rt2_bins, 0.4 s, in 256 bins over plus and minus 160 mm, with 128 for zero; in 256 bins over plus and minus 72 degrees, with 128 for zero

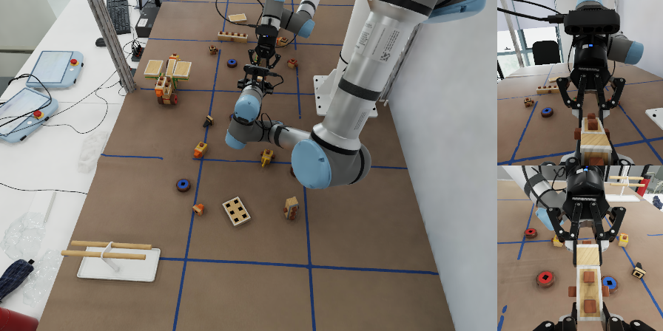R 380 70 163, 16 69 -71, 98 -16 7, 32. L 389 139 188, -12 -92 -38, -98 16 -8, 32. Camera 385 1124 1007, 2 -57 -82, -100 -4 0

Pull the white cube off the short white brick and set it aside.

0 128 128 128 128 128 128 255 128 131 130 128 128 128 255
